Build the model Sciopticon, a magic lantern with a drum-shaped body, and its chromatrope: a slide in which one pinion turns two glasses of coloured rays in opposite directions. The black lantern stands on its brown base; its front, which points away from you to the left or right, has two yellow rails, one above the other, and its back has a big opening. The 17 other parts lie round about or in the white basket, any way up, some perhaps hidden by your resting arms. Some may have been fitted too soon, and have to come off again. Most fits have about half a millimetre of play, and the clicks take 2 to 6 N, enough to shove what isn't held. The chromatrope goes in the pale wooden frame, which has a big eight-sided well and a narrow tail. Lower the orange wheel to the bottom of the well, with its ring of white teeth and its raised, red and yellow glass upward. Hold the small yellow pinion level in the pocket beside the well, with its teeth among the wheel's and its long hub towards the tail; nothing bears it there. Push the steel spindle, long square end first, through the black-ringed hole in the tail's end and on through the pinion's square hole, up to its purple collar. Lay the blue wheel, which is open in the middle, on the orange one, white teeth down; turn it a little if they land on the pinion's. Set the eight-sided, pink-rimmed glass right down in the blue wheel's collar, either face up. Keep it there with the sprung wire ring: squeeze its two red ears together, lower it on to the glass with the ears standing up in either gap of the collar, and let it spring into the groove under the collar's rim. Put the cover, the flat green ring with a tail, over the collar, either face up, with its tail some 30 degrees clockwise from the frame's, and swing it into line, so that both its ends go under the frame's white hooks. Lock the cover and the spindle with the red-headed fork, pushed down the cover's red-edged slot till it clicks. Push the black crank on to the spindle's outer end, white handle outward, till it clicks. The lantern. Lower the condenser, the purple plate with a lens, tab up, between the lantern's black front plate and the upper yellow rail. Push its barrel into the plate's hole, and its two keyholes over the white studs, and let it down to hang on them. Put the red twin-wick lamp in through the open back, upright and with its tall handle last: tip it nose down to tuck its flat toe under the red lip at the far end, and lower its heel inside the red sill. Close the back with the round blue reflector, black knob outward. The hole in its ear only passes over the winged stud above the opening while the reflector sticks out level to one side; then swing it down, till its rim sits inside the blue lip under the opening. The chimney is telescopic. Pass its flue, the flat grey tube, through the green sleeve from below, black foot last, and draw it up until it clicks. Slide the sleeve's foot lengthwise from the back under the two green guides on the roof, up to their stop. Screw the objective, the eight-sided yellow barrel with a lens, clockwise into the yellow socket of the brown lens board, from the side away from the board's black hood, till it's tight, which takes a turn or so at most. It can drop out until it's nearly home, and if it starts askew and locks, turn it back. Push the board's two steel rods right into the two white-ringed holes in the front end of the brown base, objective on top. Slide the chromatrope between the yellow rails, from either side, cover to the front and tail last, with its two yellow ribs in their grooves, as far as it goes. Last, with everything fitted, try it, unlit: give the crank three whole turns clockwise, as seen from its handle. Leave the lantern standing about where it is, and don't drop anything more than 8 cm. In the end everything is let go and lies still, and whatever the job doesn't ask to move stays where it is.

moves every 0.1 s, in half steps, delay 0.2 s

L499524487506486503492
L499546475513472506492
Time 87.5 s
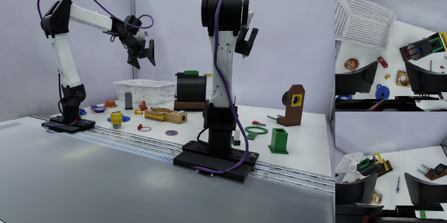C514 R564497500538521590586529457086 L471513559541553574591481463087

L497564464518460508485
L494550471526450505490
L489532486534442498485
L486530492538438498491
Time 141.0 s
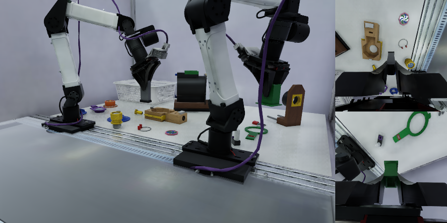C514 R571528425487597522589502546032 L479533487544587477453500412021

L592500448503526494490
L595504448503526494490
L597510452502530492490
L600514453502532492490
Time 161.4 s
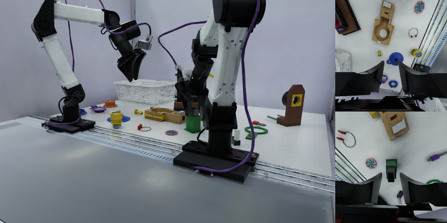C514 R520552466476587543589502546057 L463525505554584489470506405045

hold
hold
R500502500500500500460
R500502500500500500460
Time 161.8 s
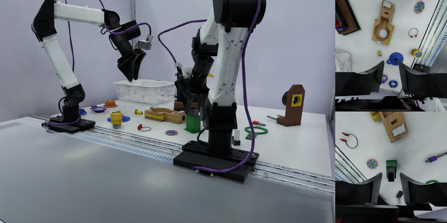C514 R520551467475586544589502546057 L463525505554584489470506405045

R500502500500500500460
R500502500500500500479
R500502500500500500480
R500502500500500500480
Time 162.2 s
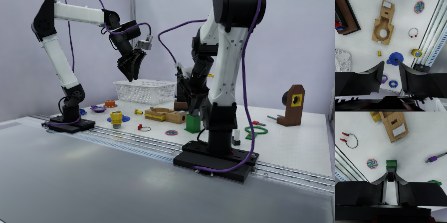C514 R520551467475586544589502546021 L463525505554584489470506405045

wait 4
R500470500 L521496508493504488500
R500442500 L541494518487510475500
R500440500 L542494517487510475500
R500424500 L554490517485514467507
R501424490 L561484513484520461507
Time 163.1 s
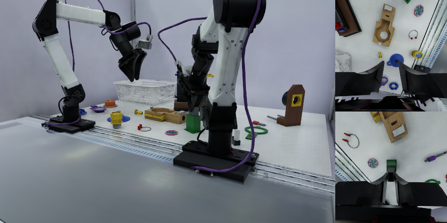C514 R520547468475586544589502546021 L465525507557581486470504405045

R502440487 L552484509485516467505
R494438506499494503490 L553486511485518467500
R487440517499486505490 L555480507486518464500
R484438528500484507490 L554478510486518464500
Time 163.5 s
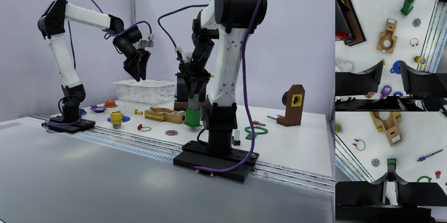C514 R520537469475585545588502547021 L471525511566572478467501406052

R478440545502478511490 L555478514486516462506
R476450549502474511490 L555474514486518462506
R470450555503470512490 L558470515487518459505
R467450562506468515490 L557472513485518460500
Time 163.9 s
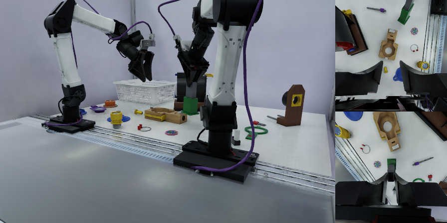C514 R518526475468583546585503553021 L478525513574559468461499408055

R463450564509466515490 L559468514487516459500
R463452564509466515490 L558464512488516460500
R461458567512464516490 L559470502492512467500
R461462567512466516490 L558476491495510475500
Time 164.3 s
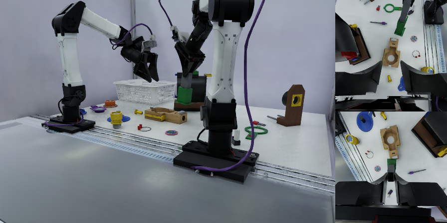C514 R514518486458579545576505564021 L485526515579545459455497411058

R463470559512468516490 L553482483497506483500
R471478541508474514490 L540488477496506489500
R475484533507478512490 L524498479492504495500
R478488529507480512490 L510506482491504501500
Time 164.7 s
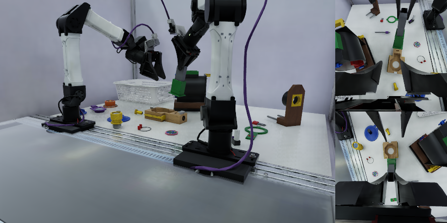C514 R509512497447573543566504575021 L493523517583536457452503412058

R479490531506482510490 L502510485490502503500
R480492528506484510490 L500510481490504503500
R482492525505486509490 L499506482492504502500
R483492519503488510490 L499506482492504502500
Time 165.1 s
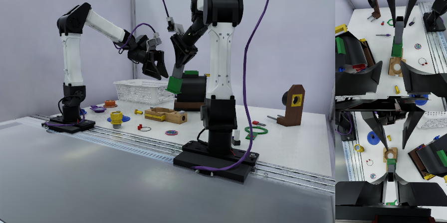C514 R507510502441569541559503580021 L495522517583534456452504412058

R485492518503490510490 L499508482493504504500
R485494518502490508490 L499508487495502503500
R485494518502490508490 L499506491
R488496514502490508490 L498504497
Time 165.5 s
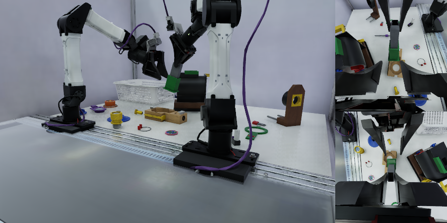C514 R506510505438567540556503583021 L495522515583533455451503413058

R490498506501492506490
R492498502499494505490
R494498501499496505490
R494498501
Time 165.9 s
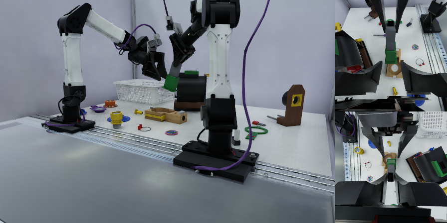C514 R505509507435565539553502585021 L495523514582533454451500413058

R494500501
R494500501
R496500500
hold
